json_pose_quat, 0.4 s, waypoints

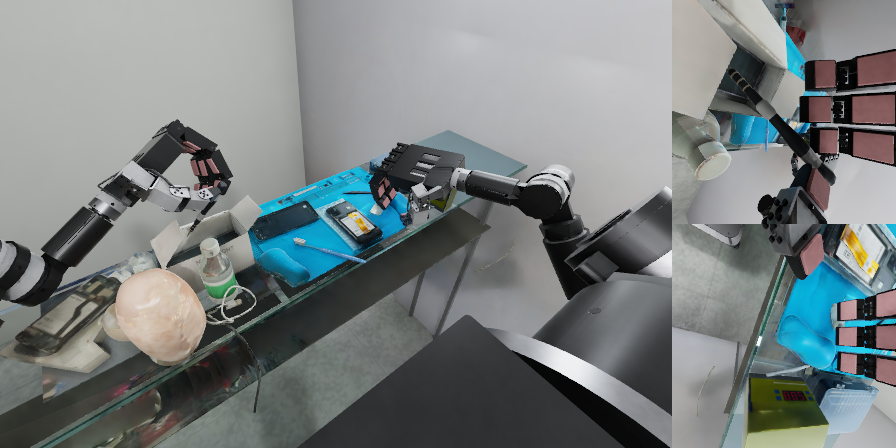R 510 -526 61, 31 70 -64, 81 -54 -20, 71, tips -27 91 161, -16 163 188, -20 186 164, -18 206 136. L 627 -149 214, -61 -77 21, -72 64 27, 15, tips -20 -100 155, -33 -122 142, -42 -130 109, -39 -148 83. Base. Head -36 41. Camera 96 -37 563, 61 -43 -66, -58 -82 0
{"right": {"position": [0.510, -0.526, 0.061], "rotation": [0.277, -0.817, -0.389, -0.322], "gripper": 0.071, "thumb": [-0.027, 0.091, 0.161], "index": [-0.016, 0.163, 0.188], "middle": [-0.020, 0.186, 0.164], "ring": [-0.018, 0.206, 0.136]}, "left": {"position": [0.627, -0.149, 0.214], "rotation": [0.740, 0.349, -0.522, 0.240], "gripper": 0.015, "thumb": [-0.020, -0.100, 0.155], "index": [-0.033, -0.122, 0.142], "middle": [-0.042, -0.130, 0.109], "ring": [-0.039, -0.148, 0.083]}, "base": [0.000, 0.000, 0.000], "head": [-0.630, 0.721]}

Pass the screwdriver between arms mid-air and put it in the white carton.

{"right": {"position": [0.509, -0.527, 0.061], "gripper": 0.070, "thumb": [-0.026, 0.091, 0.161], "ring": [-0.017, 0.207, 0.137]}, "left": {"position": [0.631, -0.136, 0.192], "rotation": [0.731, 0.358, -0.527, 0.243], "gripper": 0.014, "thumb": [-0.020, -0.099, 0.156], "index": [-0.033, -0.123, 0.142], "middle": [-0.042, -0.131, 0.110]}, "head": [-0.629, 0.720]}
